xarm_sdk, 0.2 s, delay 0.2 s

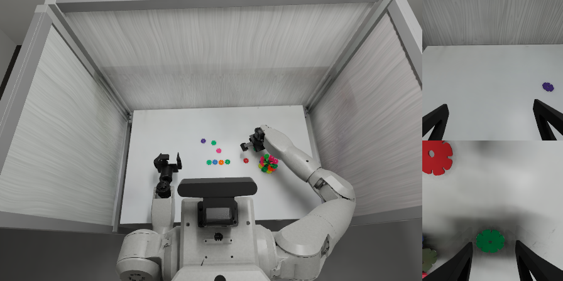R 541 -242 23, 0 0 -100, 93 36 0, 46. L 452 242 163, 94 -1 -35, 0 -100 2, 89. Camera 39 8 1313, 39 1 -92, -1 -100 -2
right.set_servo_cartesian([541.4, -242.0, 22.6, 179.8, -0.2, 111.0])
right.set_gripper_position(430)
left.set_servo_cartesian([452.1, 241.9, 162.8, 177.3, -69.6, 2.6])
left.set_gripper_position(841)

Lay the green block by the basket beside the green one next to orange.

right.set_servo_cartesian([537.2, -243.7, 14.9, 179.8, 0.1, 111.0])
right.set_gripper_position(436)
